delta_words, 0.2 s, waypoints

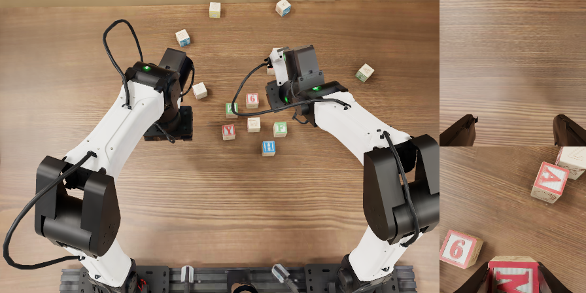R 130 819 423, -21 83 52, 93 1 36, 30. L -120 790 292, -1 100 0, 100 1 3, 51. Camera 895, -1 95 32, 100 1 0

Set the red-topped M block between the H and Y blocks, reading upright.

R left 30 up 10 near 40 tipaway 1 ccw 11 tipleft 1 close 29 L right 1 tipaway 0 open 1
